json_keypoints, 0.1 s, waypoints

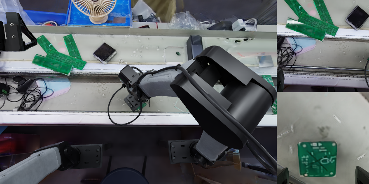R 229 -22 47, 9 5 -99, 60 -80 1, 79. L 273 276 418, 44 1 -90, 1 -100 0, 98. Camera 57 5 682, 31 -4 -95, -4 -100 3
{"right": {"points": [218.5, -28.7, 166.0, 199.5, 17.4, 46.1, 258.9, -61.8, 47.1]}, "left": {"points": [219.6, 275.1, 525.3, 273.4, 217.0, 417.5, 271.8, 335.2, 417.7]}}

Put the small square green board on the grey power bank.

{"right": {"points": [219.2, -27.1, 166.8, 200.2, 20.9, 47.5, 260.1, -59.1, 47.6]}, "left": {"points": [219.5, 275.1, 525.3, 273.3, 216.9, 417.5, 271.7, 335.1, 417.8]}}
